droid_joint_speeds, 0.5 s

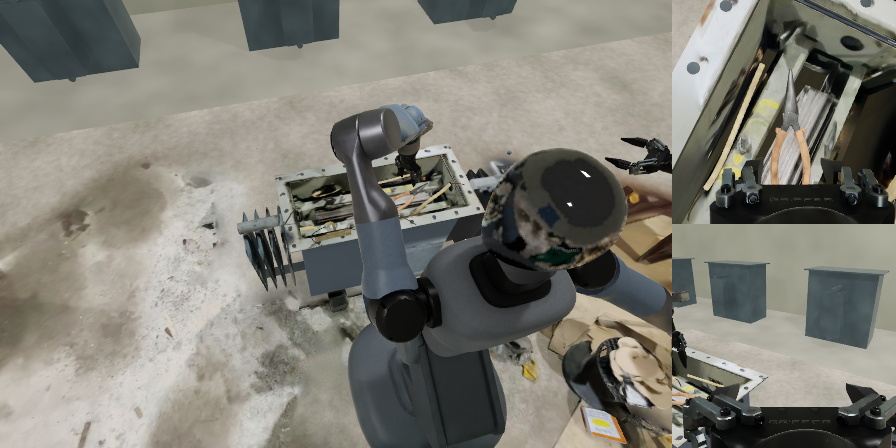R joints -116 38 120 89 50 -28 -81, 301 -569 915, 83 48 -29, 50 -86 2, 103. L joints 113 90 -68 -80 -117 42 26, 505 -67 674, 2 -20 -98, -92 -39 6, 58. Camera -167 377 1638, 50 -13 -86, -25 -97 0

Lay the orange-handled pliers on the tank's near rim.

[0.00, 0.00, 0.00, 0.00, 0.00, 0.00, 0.00, 0.00, 0.19, 0.06, 0.00, 0.05, -0.03, -0.07, -0.15, 0.43]
